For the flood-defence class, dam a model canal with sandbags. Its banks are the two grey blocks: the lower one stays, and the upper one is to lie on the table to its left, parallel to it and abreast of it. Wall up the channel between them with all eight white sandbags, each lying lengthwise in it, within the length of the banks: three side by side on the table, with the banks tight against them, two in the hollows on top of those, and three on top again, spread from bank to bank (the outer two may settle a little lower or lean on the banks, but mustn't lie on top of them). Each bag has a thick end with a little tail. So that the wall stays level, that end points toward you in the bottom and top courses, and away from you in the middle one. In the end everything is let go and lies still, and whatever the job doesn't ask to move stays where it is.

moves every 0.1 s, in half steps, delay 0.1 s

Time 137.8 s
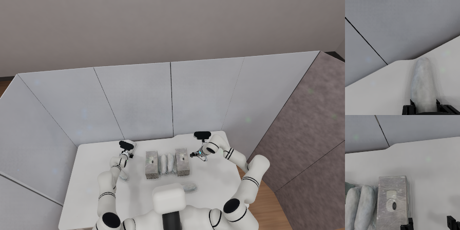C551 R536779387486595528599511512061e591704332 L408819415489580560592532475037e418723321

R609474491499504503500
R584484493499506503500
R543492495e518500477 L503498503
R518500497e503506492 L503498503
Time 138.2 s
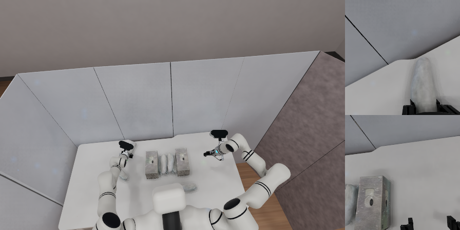C551 R554773386484594528599514510061e603699322 L408819415489580559591532475037e419723321

R500504496
R498502496
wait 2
L504466498
L507432497
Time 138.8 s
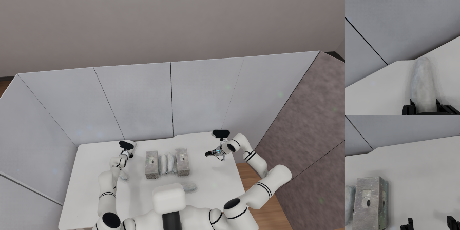C551 R555773385484595528599514509061e604700321 L409818415489580559592530476037e417722321

L528408484501500506490
L554402468500492504490
L593416463499494503490
L603428461499490503490
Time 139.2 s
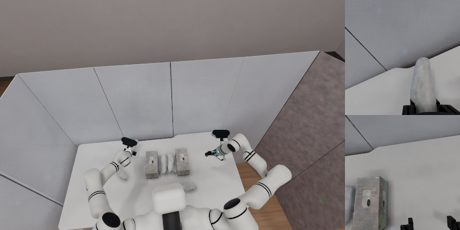C551 R555773385484595528599514509061e604700321 L419802410486580558594530481037e406712321

L616444457501490502490
L625456456501490502490e565520525
L629468452500488500490e585528527
L632474448499486498490
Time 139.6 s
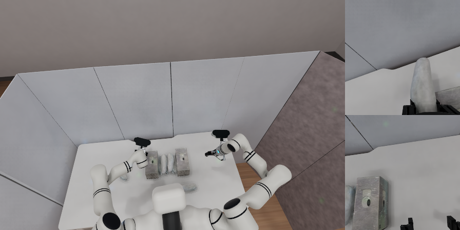C551 R555773385484595528599514509061e604700321 L441791401479580556595531492037e415712326

L634480447500488500490
L633482450501488502490
L627494450501488502490
L625500451501488502490
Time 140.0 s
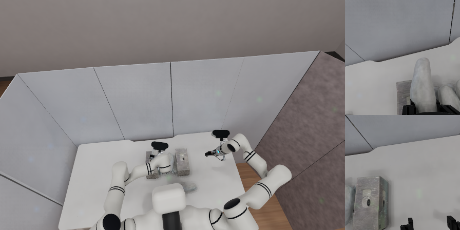C551 R555773385484595528599514509061e604700321 L467787391472580553595531503037e438714329

L591510464501490502490
L563518475
L526512489
L511502495
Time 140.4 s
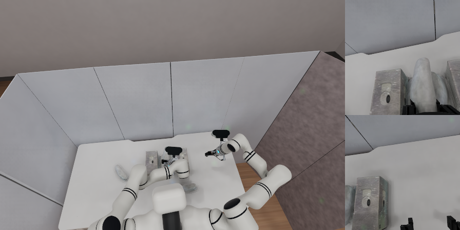C551 R555773385484595528599514509061e604700321 L483789384469580552595531508037e458715326

hold
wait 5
L498520501
L498538501
L499544498
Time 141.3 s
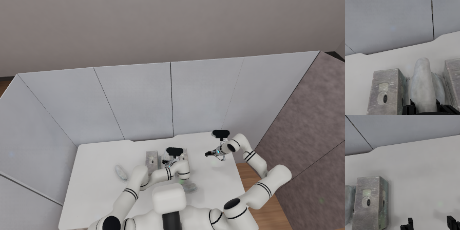C551 R555773385484595528599514509061e604700321 L484791384469579553595531509037e459715326

L499538498e513500495
L499522498500498500514e509490501
L501504502500500500513
L499498503500500500511
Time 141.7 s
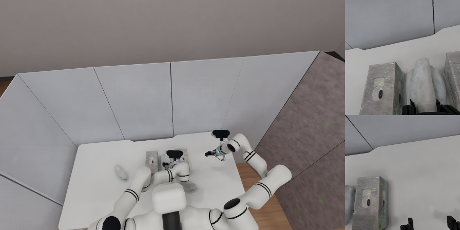C551 R555773385484595528599514509061e604700321 L484798384469580552595531509043e461716324

hold
hold
hold
R491510489498484496500 L499470503
R482518477499470492500 L498442501
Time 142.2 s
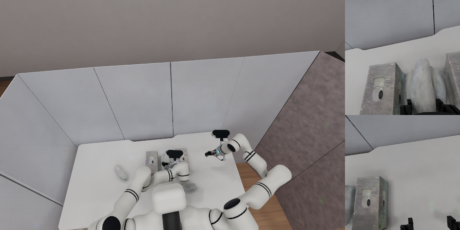C551 R555774385484595528598513512061e604700321 L483797384468580552595531510049e459715325

R469526463498456490500 L456440495498492490505
R462530457499446487500 L415454484494482481505
R459532454499442487500 L375480482491472478510e360490523
R457530455499440487500 L371498479488470477508e357498502
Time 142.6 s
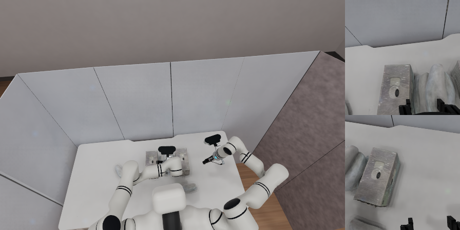C551 R550780376484597521590505544061e602701323 L473787381472584547596523516055e444712330

R457532455500442489500 L365508475487470479506
R455532456499440492500 L367512474488468477500
R455532456499440494500 L368518471488466477500
R455530456499440494500 L369522473487466479500
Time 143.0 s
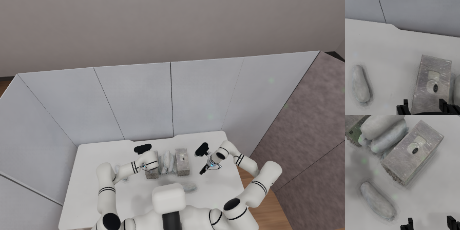C551 R542788366485598512562500579061e599704326 L448788376478592534593509535061e418712326

R454532454498440496500e473528514 L371526472486468482500
R453532457499440498500e471530513 L371528472486466482500e423510437
R458534453497442499500 L375534473485466485500e442514440
R460530456499444498500 L383540471486466487500
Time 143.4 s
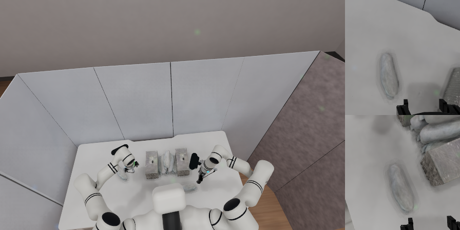C551 R534795356484599504521499598061e594709328 L423793371485597520584501554062e400713315

R465522469500458500500 L417538479490476491500
R472516479500468500500 L444534485493484494500
R486508493500484500500 L480520493498492494500
R494500501 L492508497
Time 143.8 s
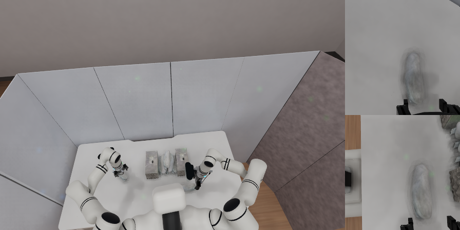C551 R529799349485599499492500600061e590711331 L408799368489599512575501566062e394714309

R497498503
R497498503
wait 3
R481524502
R465548500
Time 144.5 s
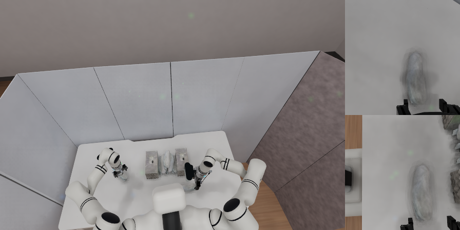C551 R528800350485599499491500600061e588712331 L408800368489599512575500566062e394715309

R456568495
R454578494
R466566493
R478550494
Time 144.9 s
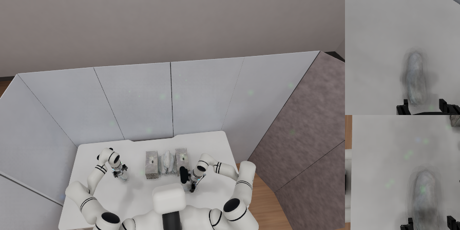C551 R521814349485599499491500600061e581720331 L408800368489599512575500567062e394715309

R493528499500500500460
R498510496500500500460
R499502498500500500460
R502500499500500500463
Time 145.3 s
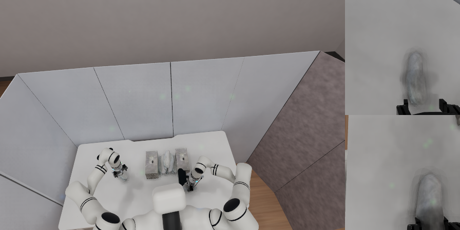C551 R519818349485599499491500600038e578723330 L408800368489599512575500567062e394715309

R502500499500500500463
R502500499500500500463
R501472502
R502444504500502500490
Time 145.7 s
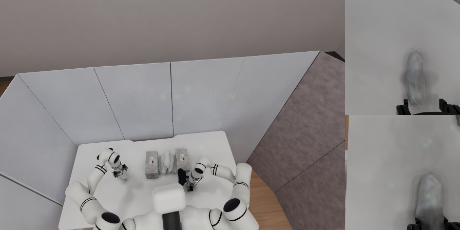C551 R519818349485599498491500600038e578722331 L408800368489599512575500567062e394715309

R491414525501522497490
R486398539500538496490
R474406550500546496490
R473424555499554494490
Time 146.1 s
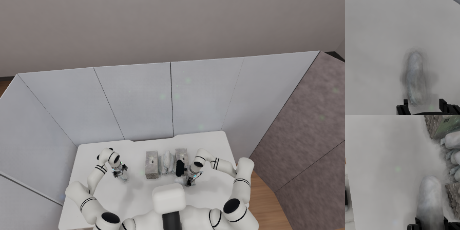C551 R516800353486599500513502599038e577716335 L408800368489599512575500567062e394715309

R468440557502556495490
R464450552500556496490
R464460552501556497490e441492519
R462466553504556498490e439494515
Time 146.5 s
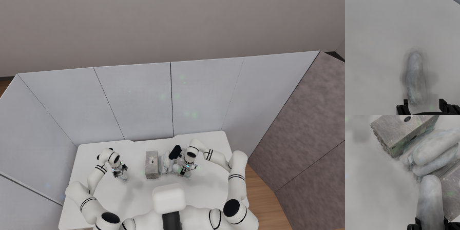C551 R510788365490599506555501583038e568710341 L408800368489599512575500567062e394715309

R464476548501556497490
R461478551502556499490
R462484553504558500490
R464490552504558500490
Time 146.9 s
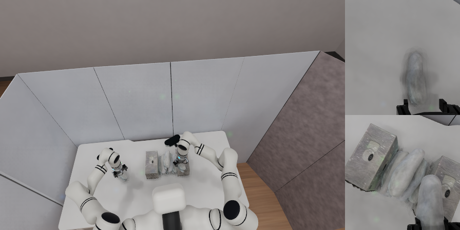C551 R503783376494599510586500551038e556708344 L408800368489599512575500567062e394715309

R464504548505552502490
R465514545505548502490
R475526528503532501490
R481532517503518501490
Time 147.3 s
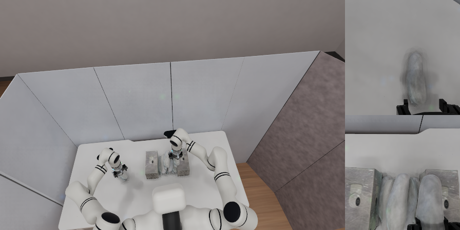C551 R497785386498599515599500515038e544706344 L408800368489599512575500567062e394715309

R491522504500508500490
R498508501
hold
hold
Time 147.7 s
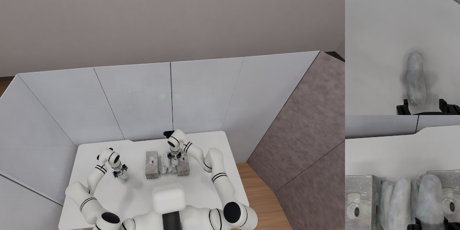C551 R495788387499599515600500509038e540707343 L408800368489599512575500567062e394715309

hold
R498518501500498500490
R498536501500496500490
R499542498
R501538497
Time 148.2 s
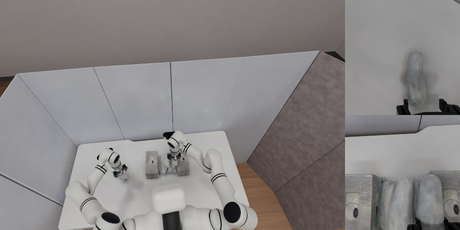C551 R495792388498599515599500511038e539708342 L408800368489599512575500567062e394715309

R501522497500500500514
R504508498500500500512
R503502501500500500510
hold
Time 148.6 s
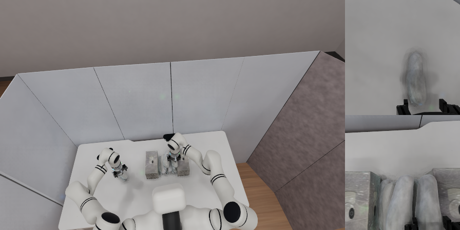C551 R495796387498599515599500511048e539710341 L408800368489599512575500567062e394715309

hold
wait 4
R504468500 L489524509500496500500
R508438499 L480550519500490500500
R555434503506500504506 L479570522498490501500
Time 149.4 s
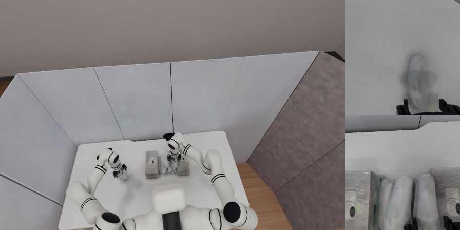C551 R495793387498599515599500511049e542709342 L405803369489599512573500568062e396716309

R603444502508502508506 L484580524498492501500
R646462501507506506511 L491566515
R649466502508506508508 L499550507
R649472498508504508505e641522449 L502526506500500500460
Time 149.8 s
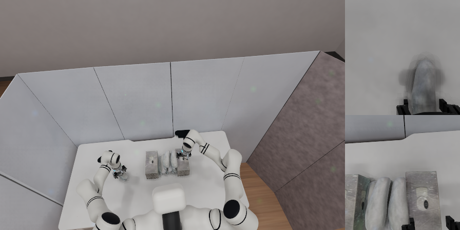C551 R513781386492598520599506512059e565710341 L402817373488599511569501572062e402720313

R653474498508506508500e629518434 L503506501500500500460
R651484492505506507500 L503498503502502499460
R647482492505506507500 L501498502500502500463
R617486494504506505500 L498500501501500502463
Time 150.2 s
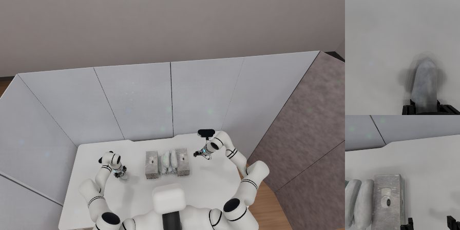C551 R541775386485596525599512512061e590712330 L402819373489599511570500572038e404721313

R590492492503506501500 L499498503501500502463
R543496495
R518500497
hold
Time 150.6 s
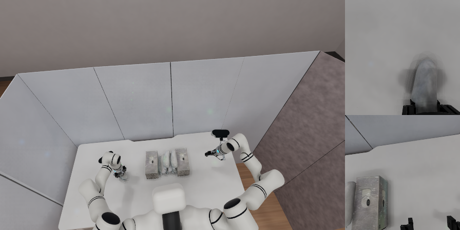C551 R555774385484595527599514509061e600710321 L402819373488599511569500572038e403721313

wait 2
L514472503500504500490
L528444505500508500490
L564428518500520500490
L597424524500528500490
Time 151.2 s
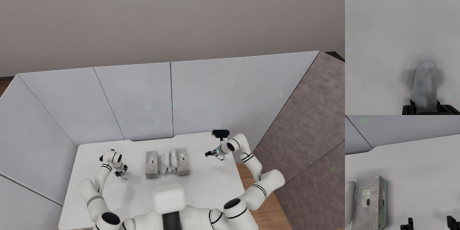C551 R555774385484595527599514509061e600710321 L407812373488599511573501568038e403719314

L618426528501534497490
L619432525501536497490
L624438526500536500490
L628442526500536500490
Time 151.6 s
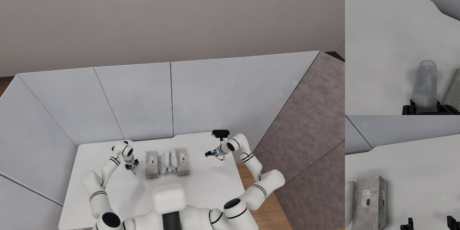C551 R555774385484595527599514509061e600710321 L429798378492599513587501550038e408714321

L631446527502538499490
L630450525502538499490
L628464524500536500490
L626476525502534499490
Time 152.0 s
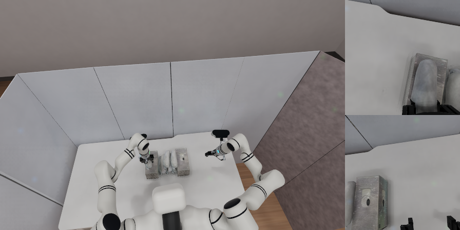C551 R555774385484595527599514509061e600710321 L455788384496599515597501525038e423708330

L591502515502524499490e576498511
L555524507500514500490
L520522500
L509506501
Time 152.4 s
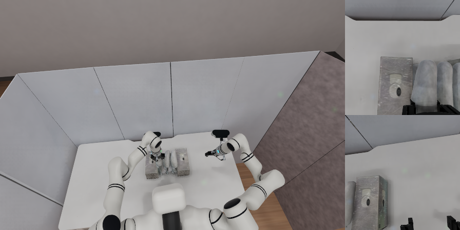C551 R555774385484595527599514509061e600710321 L470788386498599516600501509038e436707333

hold
hold
hold
L503520501502498499490
L503538501500496500490
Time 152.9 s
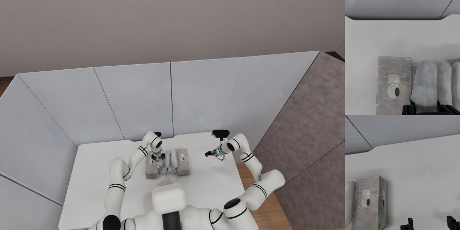C551 R555774385484595527599514509061e600710321 L471789387498599516600500509038e437707333

L499544494
L498538496
L501522497500500500514
L500508496500498500512
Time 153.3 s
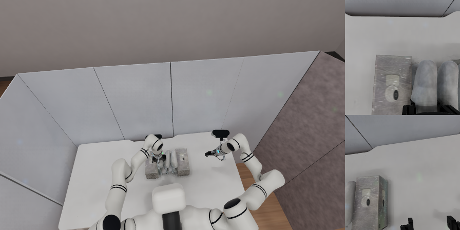C551 R555774385484595527599514509061e600710321 L471796387497599516599501511038e439710332

L501502497499498498510
hold
hold
hold
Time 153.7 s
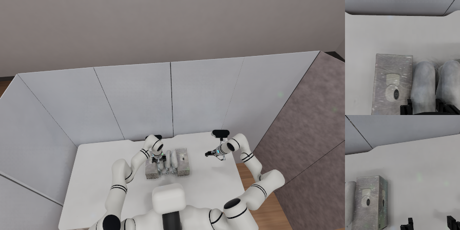C551 R555774385484595527599514509061e600710321 L471797387497599516599501511048e439710332

hold
hold
hold
hold
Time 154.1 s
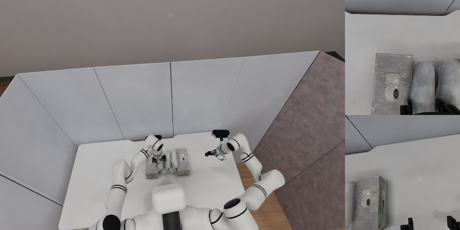C551 R555774385484595527599514509061e600710321 L471797386498599516599500511048e439710332

hold
hold
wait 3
L500474500
L500450500
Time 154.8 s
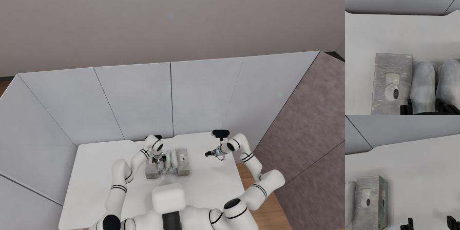C551 R555774385484595527599514509061e600710321 L471796386498599515599500512048e438710332

L501424487505502502508
L503412471510504502508
L500414454514506503511
L497418447516506502507
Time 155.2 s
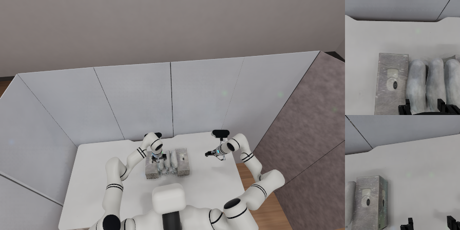C551 R555774385484595527599514509061e600710321 L472781382498598520599500511057e433706333

L498438455512508503500
L497458467510504502500
L497480482
L496494495
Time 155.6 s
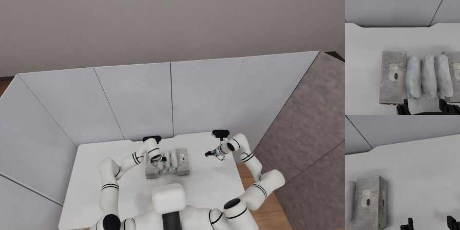C551 R555774385484595527599514509061e600710321 L473770373498596528600499508062e427705332

L496498500
hold
hold
hold
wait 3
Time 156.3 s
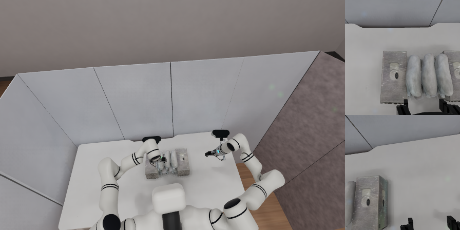C551 R555774385484595527599514509061e600710321 L472769373498596528600500508062e426705332

hold
hold
hold
hold
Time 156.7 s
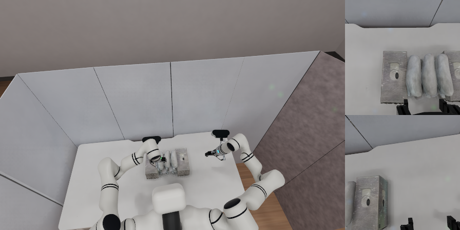C551 R555774385484595527599514509061e600710321 L472769373498596528600500508062e426705332

hold
hold
hold
hold
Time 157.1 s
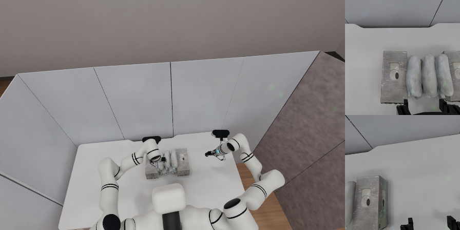C551 R555774385484595527599514509061e600710321 L472769373498596528600500508062e426705332

done
